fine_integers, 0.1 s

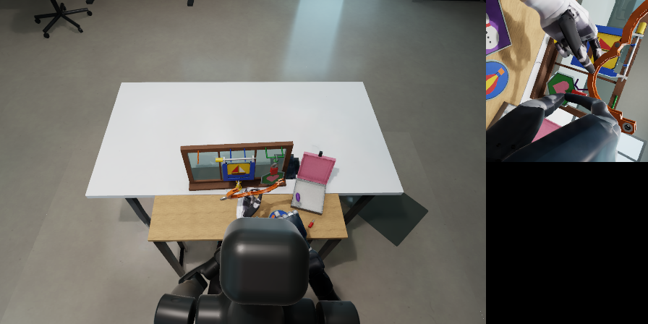R 355 -75 217, 78 41 -47, 33 37 87, 0, tips 1 97 165, 2 122 176, -12 97 120, -32 101 120, -51 103 118. L 439 -19 223, 30 -78 55, 89 44 13, 12, tips -13 113 154, -13 153 160, 5 116 106, 20 117 104, 41 119 104. Camera -81 41 1200, 56 1 -83, 3 -100 1
35522,-7471,21738,10076,20384,11030,0,56,9714,16468,168,12241,17557,-1199,9666,12011,-3215,10082,11971,-5059,10312,11844,43852,-1906,22302,6493,7960,-9557,1235,-1290,11320,15422,-1306,15329,15986,479,11587,10644,2016,11661,10363,4112,11918,10438

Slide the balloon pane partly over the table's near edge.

36204,-8718,19498,10714,21206,10054,0,63,9678,16486,164,12308,17596,-1199,9666,12011,-3215,10082,11971,-5059,10312,11844,44354,-640,22768,6376,7746,-9374,0,-1299,11277,15441,-1306,15331,15988,473,11590,10625,2016,11661,10363,4112,11918,10438
